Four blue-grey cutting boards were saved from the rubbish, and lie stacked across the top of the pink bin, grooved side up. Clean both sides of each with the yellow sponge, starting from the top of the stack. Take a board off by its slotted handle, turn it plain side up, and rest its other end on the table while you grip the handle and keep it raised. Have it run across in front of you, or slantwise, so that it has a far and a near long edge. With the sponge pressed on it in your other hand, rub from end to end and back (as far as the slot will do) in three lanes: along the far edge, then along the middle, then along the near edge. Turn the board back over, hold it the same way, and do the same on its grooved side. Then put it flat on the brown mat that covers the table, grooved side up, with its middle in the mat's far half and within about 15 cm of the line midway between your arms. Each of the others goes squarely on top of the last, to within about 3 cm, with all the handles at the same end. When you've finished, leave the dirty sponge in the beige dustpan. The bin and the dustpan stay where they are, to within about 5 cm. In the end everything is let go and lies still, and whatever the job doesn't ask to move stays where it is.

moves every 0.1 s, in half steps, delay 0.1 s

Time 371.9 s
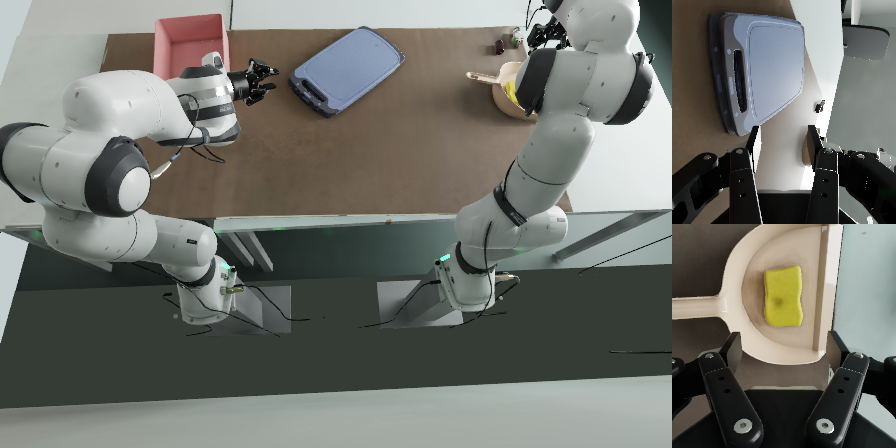C569 R661720475501600499600499497072e609634369 L453717452568544559533410529045e397624322

hold
hold
hold
hold
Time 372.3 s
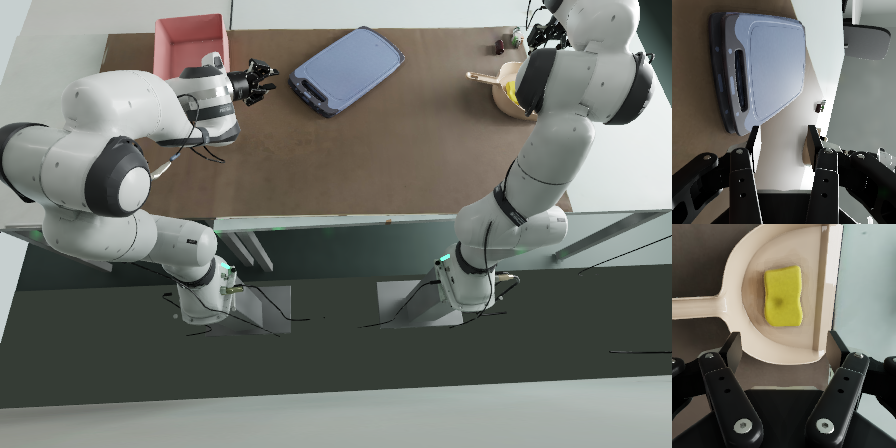C569 R661720475501600499600499497072e609634369 L453717452568544559533410529045e397624322

hold
hold
hold
hold
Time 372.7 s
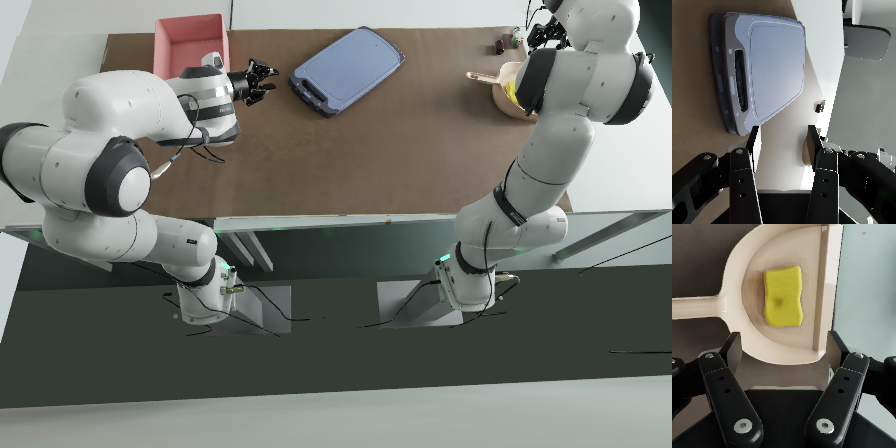C569 R661720475501600499600499497072e609634369 L453717452568544559533410529045e397624322

hold
hold
hold
hold
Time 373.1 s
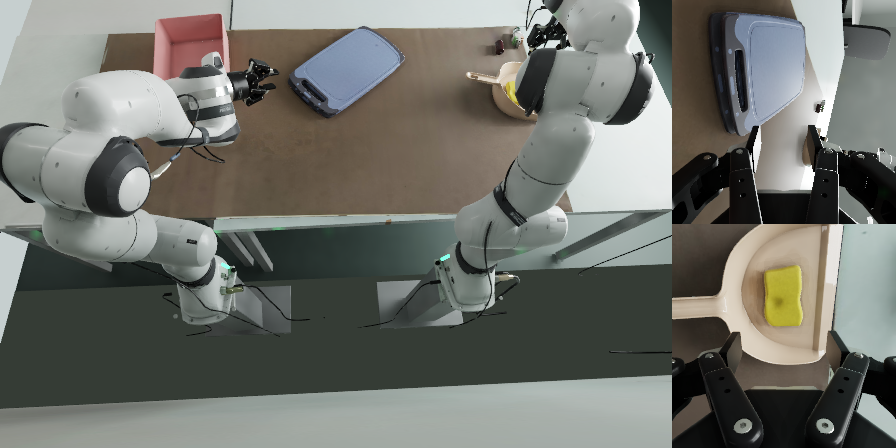C569 R661720475500600499600500497072e609634369 L453717452568544559533410529045e397624322

done
